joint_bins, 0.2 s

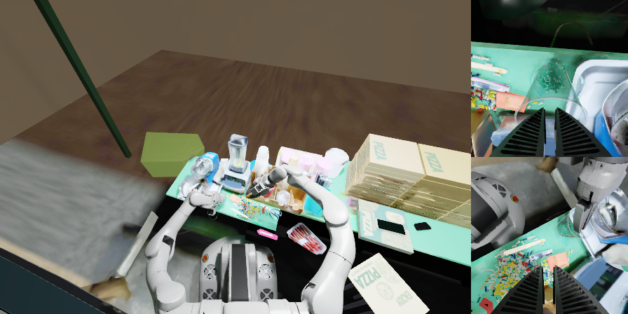R joints 23 -37 -122 -72 31 20 54, 622 -58 180, 12 47 -87, 72 57 41, 14. L joints 36 36 43 -92 78 -63 -55, 669 122 82, 55 -14 -82, 24 97 -1, 14. Camera -47 35 1247, 68 -1 -73, -1 -100 1

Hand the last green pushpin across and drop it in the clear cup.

128 128 128 128 128 128 128 32 128 128 128 128 128 128 128 33
